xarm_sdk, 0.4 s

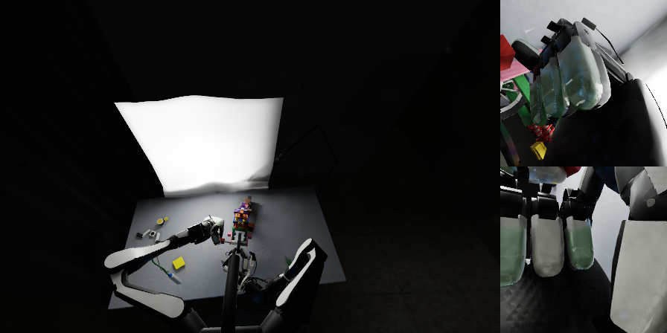R 269 3 131, 76 -6 -65, -13 -99 -7, 15, tips 44 90 63, 48 53 71, 19 76 -1, 32 72 -13, 47 73 -29. L 323 100 126, -42 -44 -79, 90 -12 -41, 18, tips 15 -93 65, 20 -51 71, 9 -76 -4, 27 -74 -14, 44 -77 -30. Camera -43 -41 1200, 63 -2 -78, -2 -100 1
right.set_servo_cartesian([269.4, 2.7, 131.2, -173.6, -49.4, -12.6])
right.set_gripper_position(133)
right.move_thumb(43.8, 90.3, 63.2)
right.move_index(47.7, 53.1, 70.9)
right.move_middle(19.3, 76.0, -1.1)
right.move_ring(32.0, 72.2, -13.0)
right.move_little(46.6, 72.7, -28.7)
left.set_servo_cartesian([323.4, 100.4, 126.0, -152.6, 26.6, 95.3])
left.set_gripper_position(165)
left.move_thumb(14.9, -92.8, 64.9)
left.move_index(19.8, -51.0, 70.7)
left.move_middle(9.0, -75.9, -4.3)
left.move_ring(27.2, -74.2, -14.1)
left.move_little(44.4, -77.1, -29.7)

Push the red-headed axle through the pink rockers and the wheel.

right.set_servo_cartesian([269.8, 2.5, 130.1, -174.1, -49.5, -12.1])
right.set_gripper_position(243)
right.move_thumb(43.9, 90.4, 63.2)
left.set_servo_cartesian([321.4, 92.2, 124.6, -153.3, 26.2, 95.0])
left.set_gripper_position(0)
left.move_thumb(15.1, -92.8, 64.8)
